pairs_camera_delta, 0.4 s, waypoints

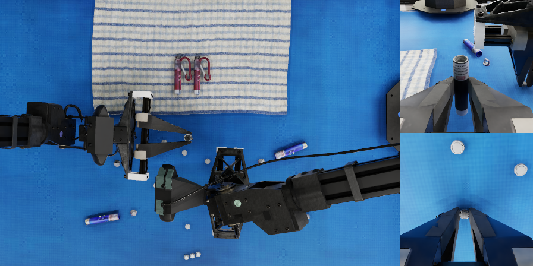R 50 100 849, 2 -2 100, 5 -100 -2, 7. L -27 8 792, 100 5 2, -5 100 0, 10. Camera 860, 1 0 -100

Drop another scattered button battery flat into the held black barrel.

R: position x=-40 y=-49 z=-100 rotation rx=-0.3 ry=-0.5 rz=+0.2 grip=-3 | L: rotation rx=+0.0 ry=-0.1 rz=+0.0 grip=-10
